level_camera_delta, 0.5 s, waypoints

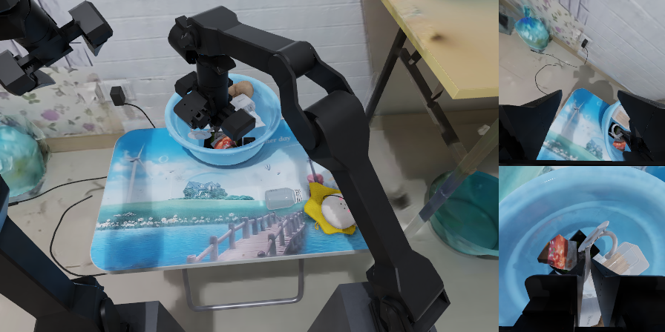R -81 503 502, -7 99 10, -71 -12 70, 6. L -328 342 500, -14 83 54, 78 -25 58, 86. Camera 578, -1 79 61, 100 1 0

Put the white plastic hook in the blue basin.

R502510500500500500494 L500501500500500501501
